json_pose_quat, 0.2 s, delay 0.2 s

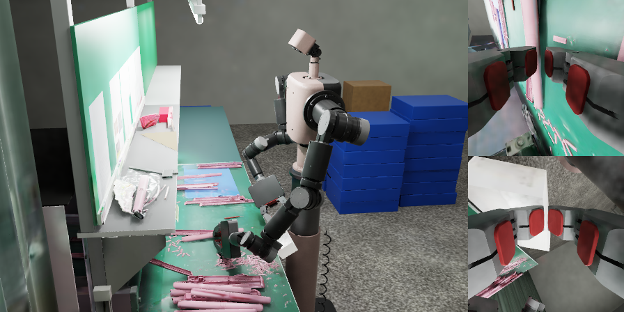R 108 88 15, -33 69 -65, -87 4 48, 9. L 422 126 20, 20 -85 -48, -1 49 -87, 22. Camera 533 1834 1027, -10 -93 -34, -99 11 0
{"right": {"position": [0.108, 0.088, 0.015], "rotation": [0.090, -0.560, 0.715, 0.409], "gripper": 0.009}, "left": {"position": [0.422, 0.126, 0.020], "rotation": [0.082, -0.055, 0.859, -0.503], "gripper": 0.022}}

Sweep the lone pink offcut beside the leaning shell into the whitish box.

{"right": {"rotation": [0.090, -0.560, 0.715, 0.410]}, "left": {"position": [0.402, 0.122, 0.020], "rotation": [0.072, -0.038, 0.860, -0.504]}}
